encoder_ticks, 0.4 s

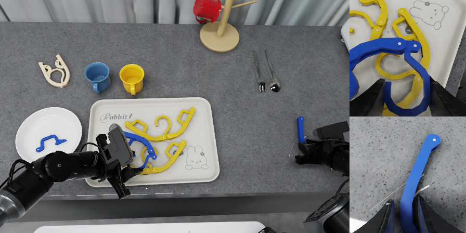R joints -53 89 -47 53 50 -101, 278 -468 21, 63 14 -77, 23 -97 1, 23. L joints -34 74 -44 -53 34 69, 220 44 76, 27 -63 -73, -91 -41 1, 46. Camera 12 -16 745, 45 -7 -89, -5 -100 6
1447,3059,1513,2655,2613,900,23,1666,2890,1548,1443,2433,2839,46

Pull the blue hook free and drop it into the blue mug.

1476,2899,1570,2615,2595,980,23,1666,2890,1548,1443,2433,2839,2
